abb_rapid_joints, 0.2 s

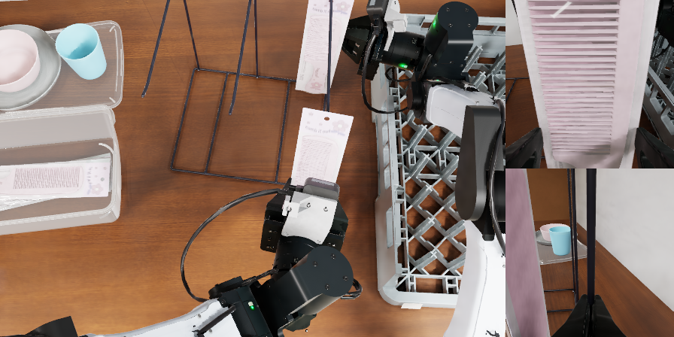R joints -4 136 85 50 -73 -3, 543 -125 172, 35 94 0, 93 -35 3, 4. L joints -67 91 43 22 -48 -20, 271 -70 182, 91 -27 -31, -28 -96 2, 60. Camera 32 25 892, 36 -2 -93, -5 -100 0
T_ROB_R: MoveAbsJ [-3.9,135.7,84.7,49.8,-73.3,-3.1], vmax, fine, tool0;
T_ROB_R: g_MoveTo 4.2;
T_ROB_L: MoveAbsJ [-66.6,90.7,42.8,22.5,-48.2,-19.7], vmax, fine, tool0;
T_ROB_L: g_MoveTo 60.2;

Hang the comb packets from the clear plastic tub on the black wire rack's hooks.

T_ROB_R: g_MoveTo 0.0;
T_ROB_L: MoveAbsJ [-66.7,91.8,42.8,22.4,-48.3,-19.7], vmax, fine, tool0;
T_ROB_L: g_MoveTo 19.0;
